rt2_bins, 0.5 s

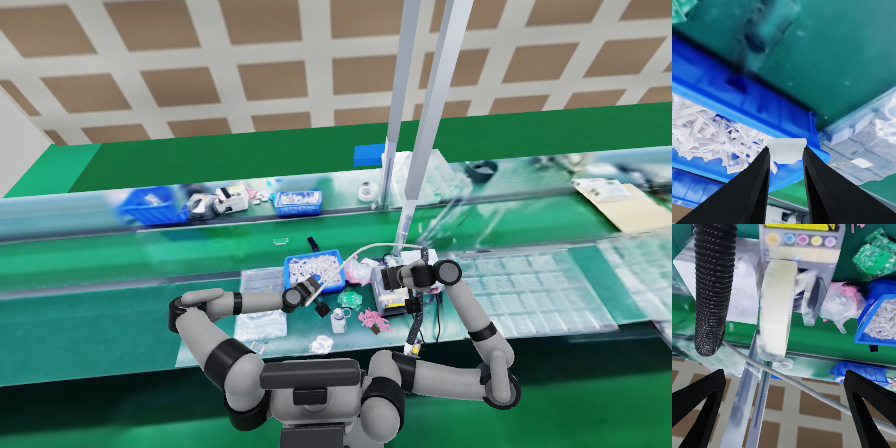R 340 -270 312, 51 -7 -86, -9 99 -13, 89. L 385 66 115, 33 12 -94, -63 76 -13, 25. Camera -117 -59 1160, 63 0 -78, -4 -100 -3

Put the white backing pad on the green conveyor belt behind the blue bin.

0 128 128 128 128 128 128 2 176 134 141 112 129 161 197
